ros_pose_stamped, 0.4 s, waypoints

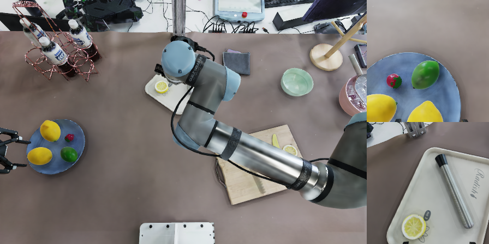R 627 3 162, 41 4 -91, -26 -95 -16, 75. L 353 518 116, 3 -47 -88, -100 -7 0, 75. Camera 212 -14 816, 35 -2 -94, -1 -100 1
right_pose: {position: {x: 0.6274, y: 0.0026, z: 0.1620}, orientation: {x: -0.967, y: 0.145, z: -0.203, w: 0.052}}
right_gripper: {position: 0.0747}
left_pose: {position: {x: 0.3534, y: 0.5184, z: 0.1161}, orientation: {x: 0.710, y: -0.662, z: 0.177, w: 0.164}}
left_gripper: {position: 0.0752}

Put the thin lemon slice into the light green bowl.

right_pose: {position: {x: 0.6242, y: -0.0031, z: 0.1646}, orientation: {x: -0.966, y: 0.153, z: -0.200, w: 0.052}}
right_gripper: {position: 0.0745}
left_pose: {position: {x: 0.3535, y: 0.5183, z: 0.1161}, orientation: {x: 0.710, y: -0.662, z: 0.177, w: 0.164}}
left_gripper: {position: 0.0754}
